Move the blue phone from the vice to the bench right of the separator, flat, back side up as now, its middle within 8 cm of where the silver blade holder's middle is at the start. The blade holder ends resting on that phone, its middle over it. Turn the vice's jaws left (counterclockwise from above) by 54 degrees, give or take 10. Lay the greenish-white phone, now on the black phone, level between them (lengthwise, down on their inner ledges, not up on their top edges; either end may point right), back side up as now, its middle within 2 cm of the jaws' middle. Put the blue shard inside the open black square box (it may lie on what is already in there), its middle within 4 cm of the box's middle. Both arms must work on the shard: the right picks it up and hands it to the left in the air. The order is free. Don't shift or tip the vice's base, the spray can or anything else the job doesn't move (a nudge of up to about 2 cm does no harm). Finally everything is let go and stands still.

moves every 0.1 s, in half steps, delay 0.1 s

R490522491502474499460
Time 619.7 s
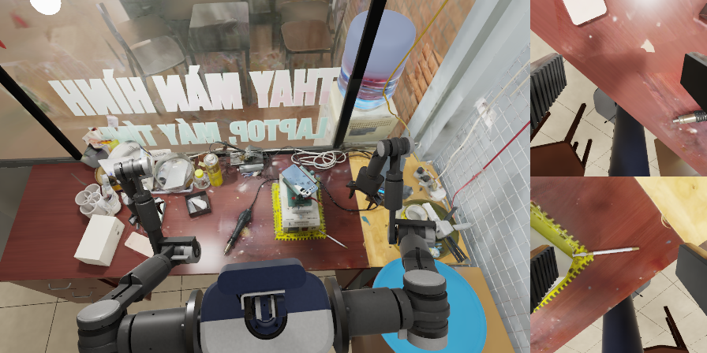C560 R588800392499600491576495435075e610775349 L381798375499600494569505572075e407774335

R484546483503450501460
R486554476502444499460
R486554476504444498473e545516467
R484556476502444499492e549510467
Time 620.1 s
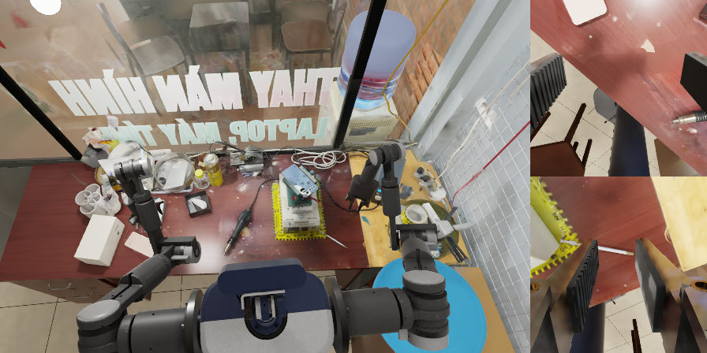C560 R583809389500600494596498471019e614778344 L381798375499600494569505572075e407774335

R489556474502444499500
R488554475503444501500
R486554476502444499500
R484554476502444499500
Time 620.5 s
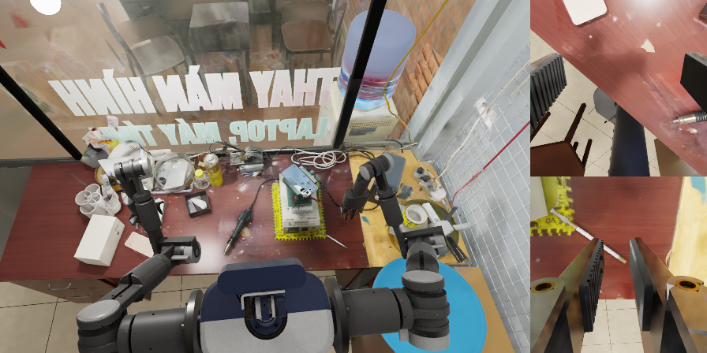C560 R579820384502600497599498515018e622780338 L381798375499600494569505572075e407774335

R483554475503444501500e544498476
R485554474501444502500e547492477
R490554476500444500500
R486556476501444502500
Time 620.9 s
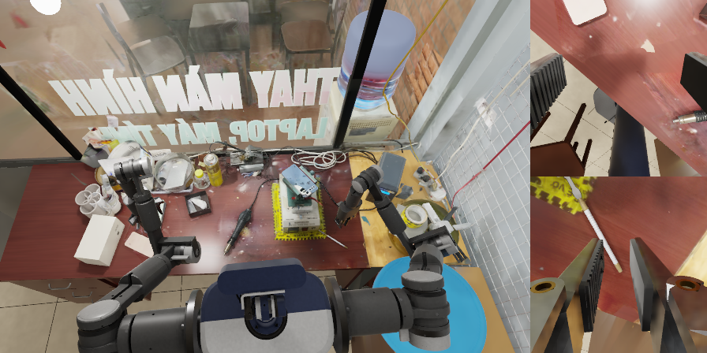C560 R574829380501600499586499552018e628780334 L381798375499600494569505572075e407774335

R485558474501444502500
R492572480501460502500
R494586485500476500500e522502476
R501574487499488498500e519498484
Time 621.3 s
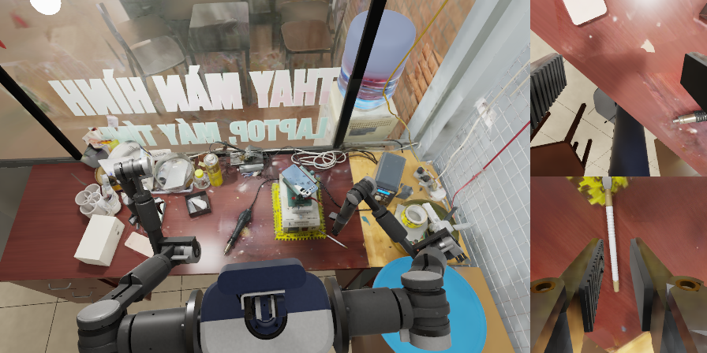C560 R570845376499600500560500580018e632781329 L381798375499600494569505572075e407774335

R506556493
R506532498
R502510495
hold
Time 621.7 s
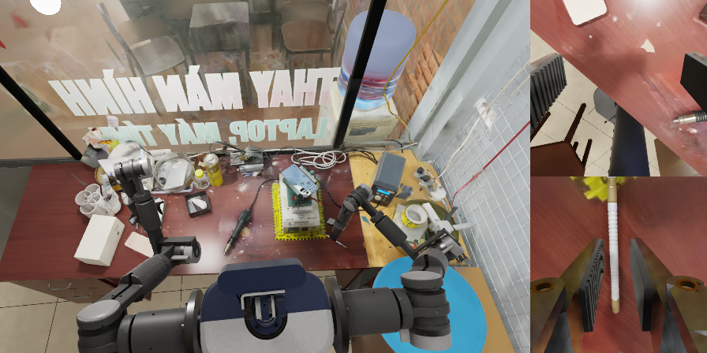C560 R571852376500600500559500581018e634781327 L381798375499600494569505572075e407774335

hold
R504502498
R504504498
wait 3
R502510499
R503518497
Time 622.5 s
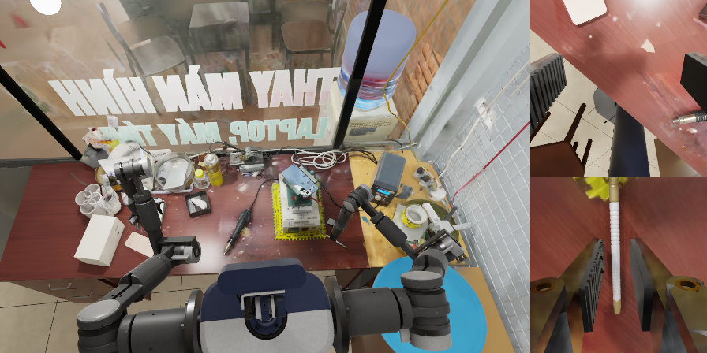C560 R571853375500600500559500581018e634782327 L381798375499600494569505572075e407774335

R504520494
R502520495
R501518497e510490503
R501514497e511488506
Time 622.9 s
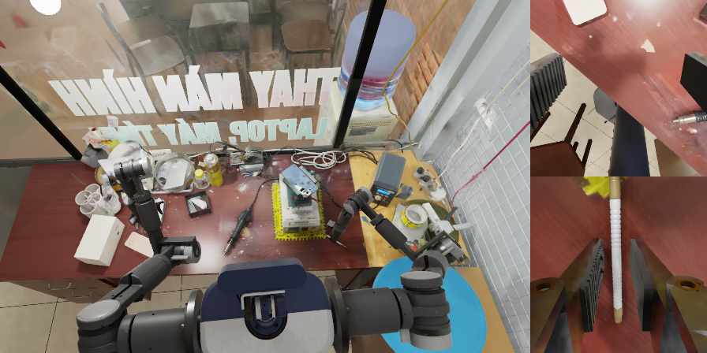C560 R571857374500600500559500581018e634782325 L381798375499600494569505572075e407774335

R505506502
hold
hold
hold
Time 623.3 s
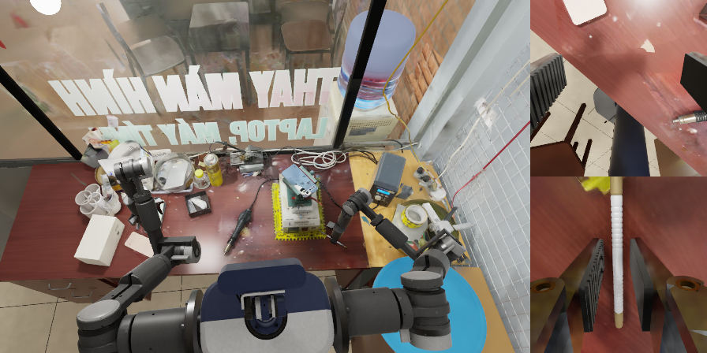C560 R571858374500600500559500581018e636781326 L381798375499600494569505572075e407774335

R500502500
R500504500
hold
hold
hold
hold
R500502500
R500504500
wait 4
R500500500500498500481
R500498500500498500481
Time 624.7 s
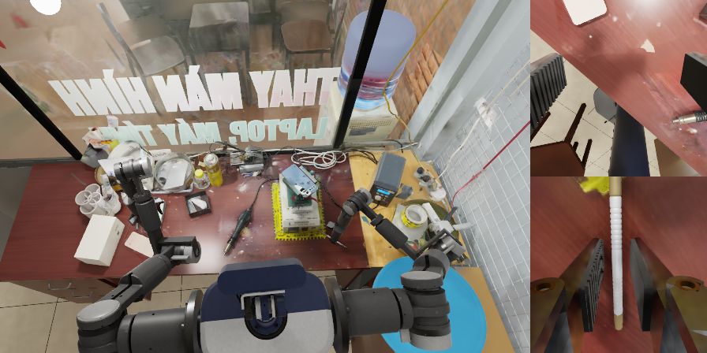C560 R571858375500600500559500581014e636781326 L381798375499600494569505572075e407774335

R501498497500500500491
R502498499500500500494
R504478498498502501494
R505460502500504500494
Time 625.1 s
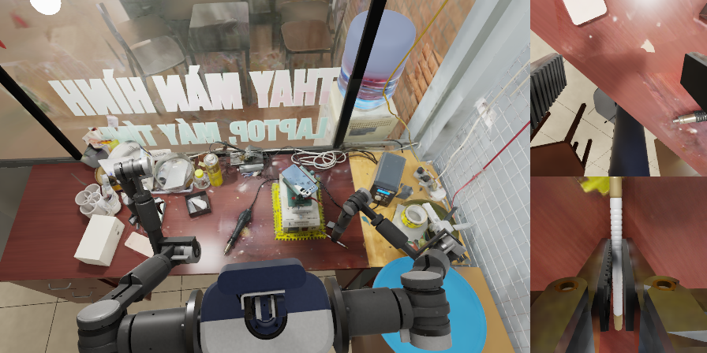C560 R571857373500600499559501581006e637780326 L381798375499600494569505572075e407774335

R532468511502518499494e531474507
R556482516500532500494e546470496
R570492517499542498494
R564496515502550499494
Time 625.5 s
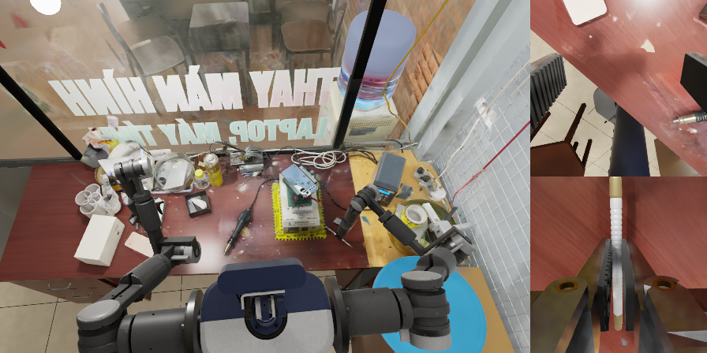C560 R580852376500600500575500566006e642776326 L381798375499600494569505572075e407774335

R556500510502556499494
R549504508499558498494
R540510507498558501494
R533512506500558500494e515498485
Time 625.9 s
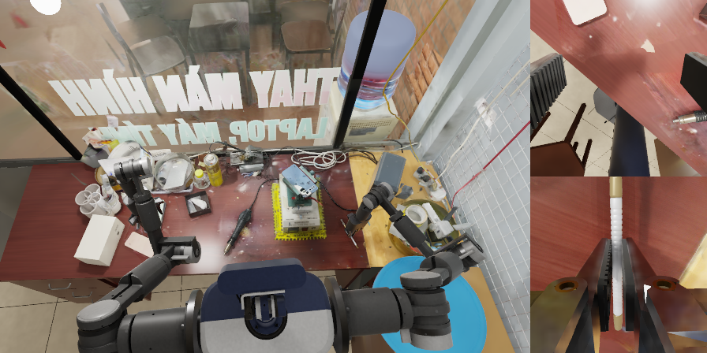C560 R589852378500600500594500533006e646776322 L381798375499600494569505572075e407774335

R524520501500546500494e511498489
R515528500500530500494
R508526499499516498494
R502520499
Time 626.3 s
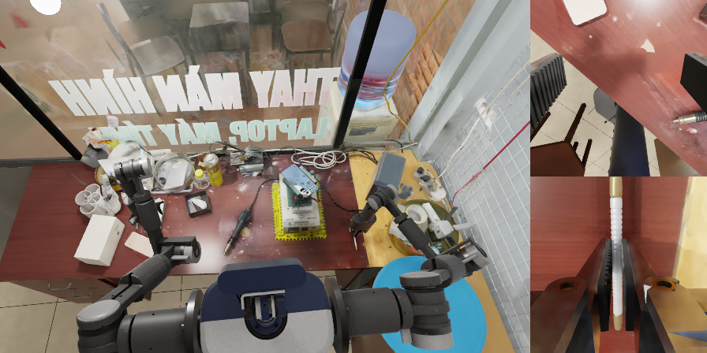C560 R594857379500600500600500502006e648777319 L381798375499600494569505572075e407774335

R497512499
R499504498
Re505492502
Re505492502
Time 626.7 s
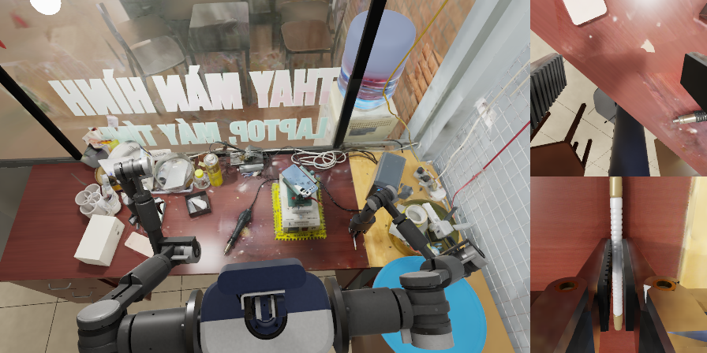C560 R594858379500600500600500502006e647777319 L381798375499600494569505572075e407774335

hold
hold
hold
R500500500501500502534
R500500500500500500534
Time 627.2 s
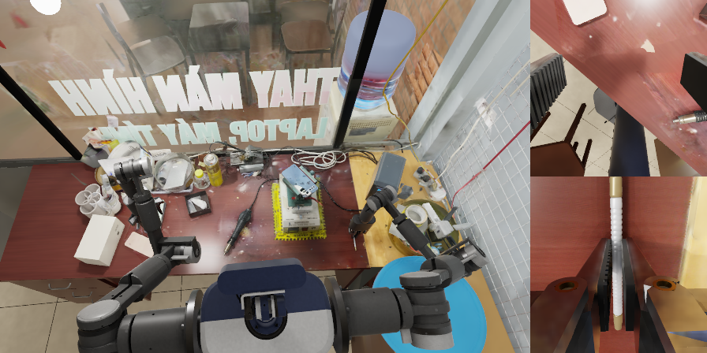C560 R594858379500600500600500502009e648777319 L381798375499600494569505572075e407774335

R502500499500500500528
R498500501501500502509
hold
hold
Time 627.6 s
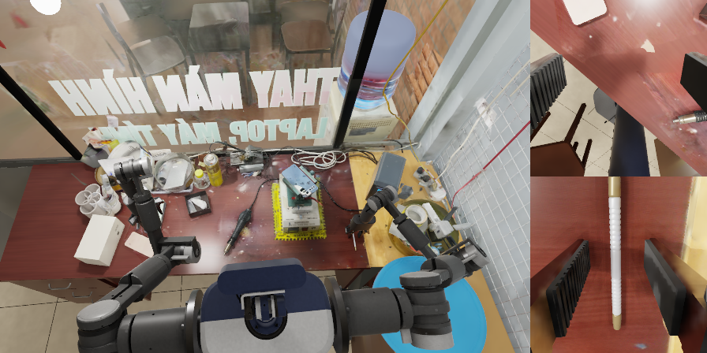C560 R594858379500600500600500502038e648776319 L381798375499600494569505572075e407774335

hold
R500482500
R500466500
R508452514500494500500
R517442525500488500500
R541456559502472499500
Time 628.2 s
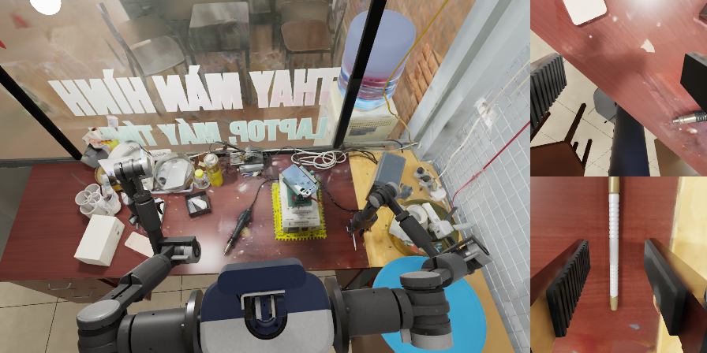C560 R595850380500600499600500506038e650773322 L381798375499600494569505572075e407774335

R561472585502460499500
R563482585500464500500e508458540
R556490579500466500500e502466536
R536512550502480499500
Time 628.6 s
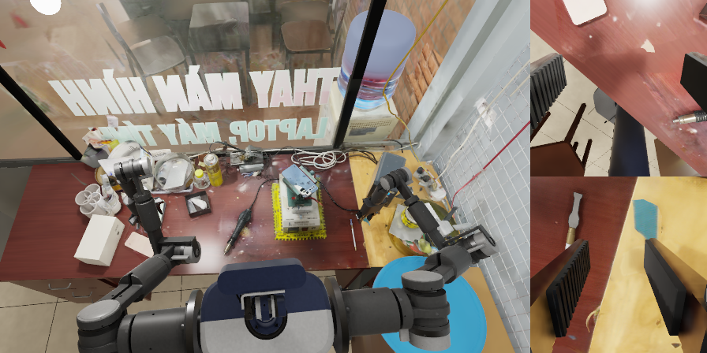C560 R608846397500600499593500537038e651767328 L381798375499600494569505572075e407774335

R514532523502494499500
R503524503
R499506498
hold
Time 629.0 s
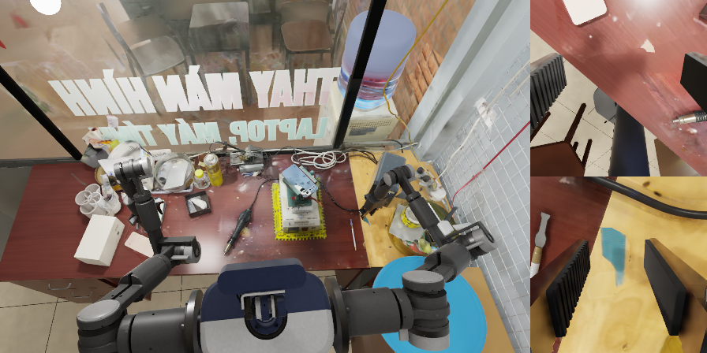C560 R610849401500600500592500539038e650766330 L381798375499600494569505572075e407774335

hold
R500510500
R498518501500498500500
R497520499
R497522499498496501500
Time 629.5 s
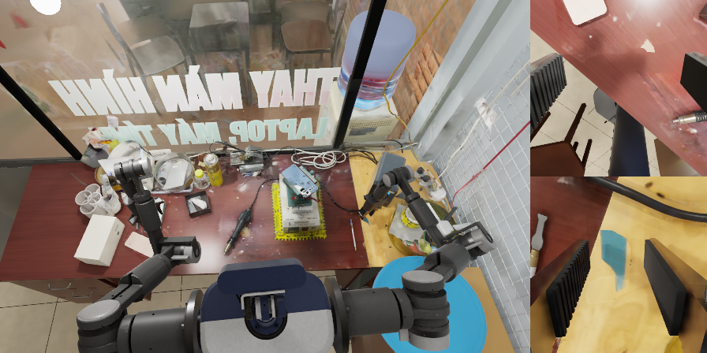C560 R609851401500600500592500540038e650766330 L381798375499600494569505572075e407774335

R499520498
R500516500
R500512500
R499510498
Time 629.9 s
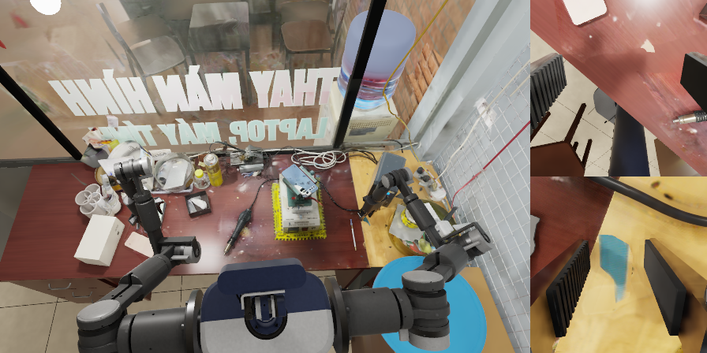C560 R609855401500600500591500541038e649768330 L381798375499600494569505572075e407774335

R499506498
hold
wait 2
R500498500500500500495
R500496500500500500495
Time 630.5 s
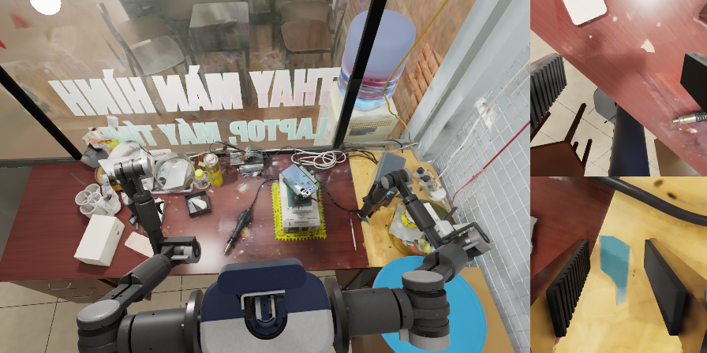C560 R609856401500600500591500541038e648768330 L381798375499600494569505572075e407774335

R500496500500500500495
R500500500500500500494
R500500500500500500494
R501500502500500500494
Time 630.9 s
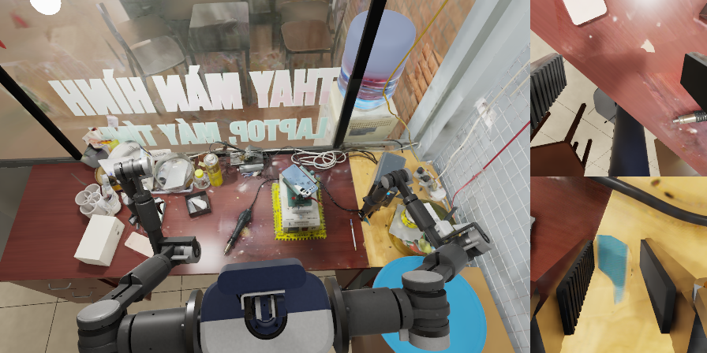C560 R610856401500600500591500541031e649768330 L381798375499600494569505572075e407774335

R498500501501500502494
R500500500500500500494
R502500499500500500494
R497500499500500500494
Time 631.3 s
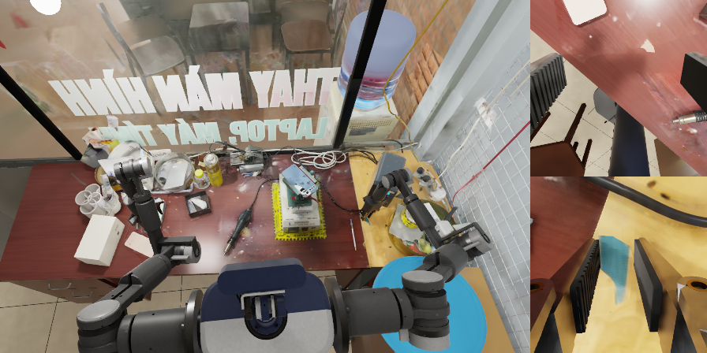C560 R610856401500600500591500541023e649768330 L381798375499600494569505572075e407774335

R499500498500500500495
R498500501500498500495
R500500500500500500507
hold
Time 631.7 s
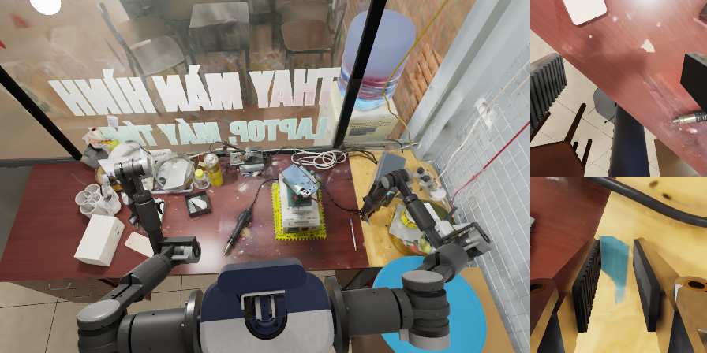C560 R610856401500600500591500542023e649768330 L381798375499600494569505572075e407774335

hold
hold
R499480498 L541488516505508491460
R499460498 L582478531508516482460
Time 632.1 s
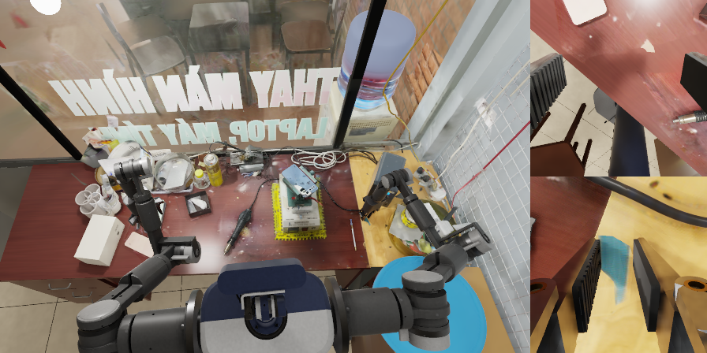C560 R609855400500600500591500542023e649767330 L382798375500600494569504572070e408773335

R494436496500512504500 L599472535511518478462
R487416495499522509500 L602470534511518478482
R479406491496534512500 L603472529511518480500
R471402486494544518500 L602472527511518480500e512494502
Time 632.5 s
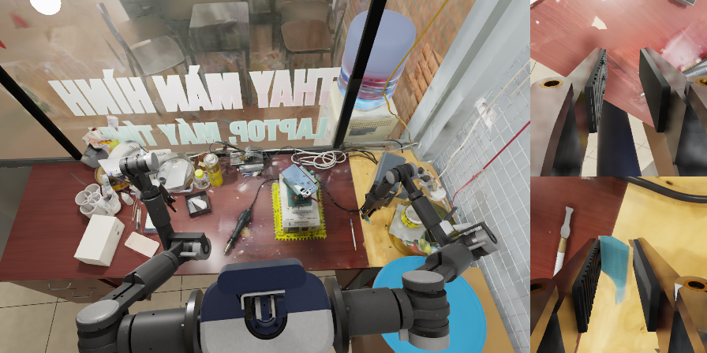C560 R606841397495600498595506530021e652764330 L402792382515599501577488562024e417769337

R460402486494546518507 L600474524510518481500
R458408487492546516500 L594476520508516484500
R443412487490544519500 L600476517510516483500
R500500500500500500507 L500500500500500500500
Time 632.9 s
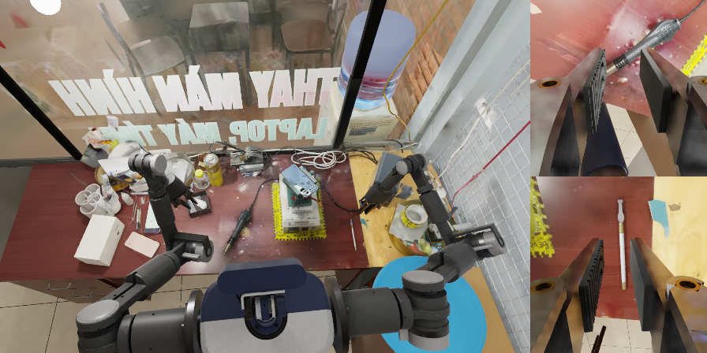C560 R596819393478598495597521488018e654761331 L427786388531595506582470549024e419768338

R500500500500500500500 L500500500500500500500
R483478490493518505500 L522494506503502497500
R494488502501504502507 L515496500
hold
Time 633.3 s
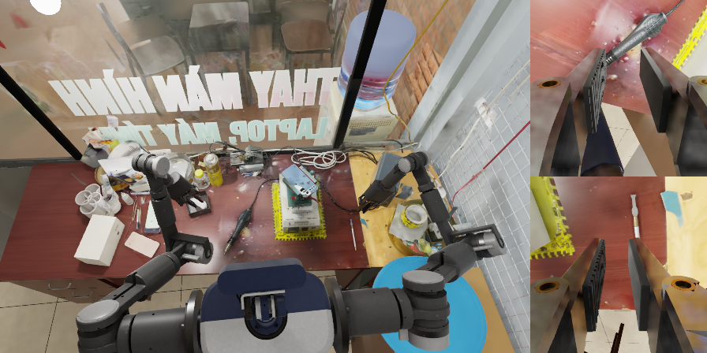C560 R595818393478597495597521488016e653761332 L427786388531595506582470549024e419768337

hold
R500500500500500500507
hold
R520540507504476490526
